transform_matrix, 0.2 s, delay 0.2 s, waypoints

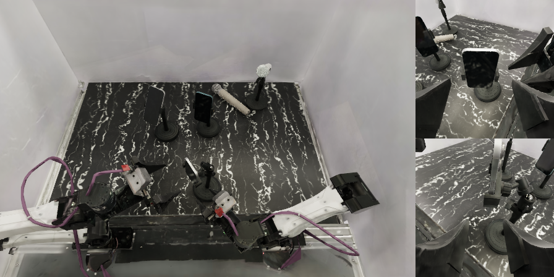R 87 -52 189, 79 62 -2, 62 -78 8, 51. L 110 54 280, 53 -85 -3, -85 -53 -7, 90. Camera -177 -42 939, 54 -3 -84, -2 -100 2
right matrix: -0.030 0.616 0.787 0.087 0.074 -0.784 0.616 -0.052 0.997 0.076 -0.022 0.189; gripper: 0.051
left matrix: -0.047 -0.846 0.532 0.110 -0.061 -0.529 -0.847 0.054 0.997 -0.072 -0.027 0.280; gripper: 0.090

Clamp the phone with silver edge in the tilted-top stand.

right matrix: -0.011 0.580 0.815 0.091 0.025 -0.814 0.580 -0.058 1.000 0.027 -0.006 0.193; gripper: 0.052
left matrix: -0.081 -0.833 0.547 0.113 -0.089 -0.540 -0.837 0.059 0.993 -0.116 -0.030 0.296; gripper: 0.091
